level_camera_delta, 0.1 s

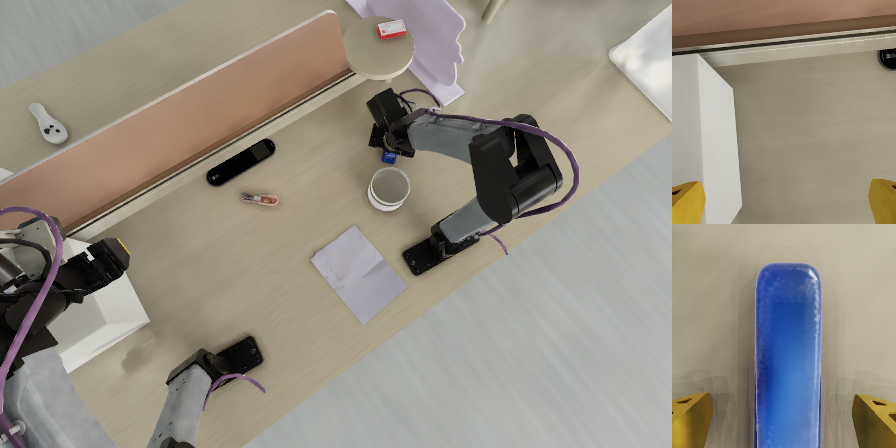R 161 773 439, 12 88 45, 97 0 -26, 68. L -423 540 73, -26 83 49, 88 0 47, 78. Camera 800, 1 97 25, 100 -1 0

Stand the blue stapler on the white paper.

R502511502498499499499 L500500500500500500501
